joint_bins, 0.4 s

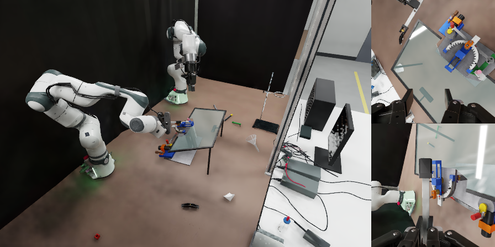R joints 49 -32 -30 -154 53 127 -34, 329 -234 342, -13 83 -54, 29 -49 -82, 10. L joints -41 -8 -13 -111 -2 131 80, 381 14 472, 28 -37 -89, -67 59 -46, 52. Camera 954 -1103 1122, -39 70 -60, 88 48 0

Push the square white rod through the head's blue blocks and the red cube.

143 128 133 130 138 128 115 1 125 136 126 137 121 130 157 148
